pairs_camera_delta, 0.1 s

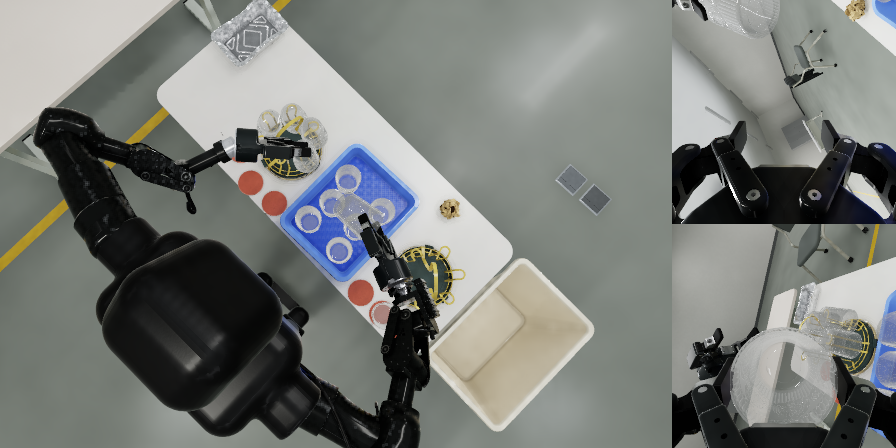R 75 -10 1002, -35 -86 37, 41 22 89, 79. L -64 -172 1010, 98 4 17, -15 -33 93, 77. Camera 1388, 0 -13 -99

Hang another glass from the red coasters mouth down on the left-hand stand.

R: position x=-13 y=-27 z=-22 rotation rx=+7.5 ry=-4.2 rz=+2.1 grip=-19 | L: position x=-2 y=+17 z=-17 rotation rx=-5.1 ry=+3.9 rz=+2.4 grip=+1
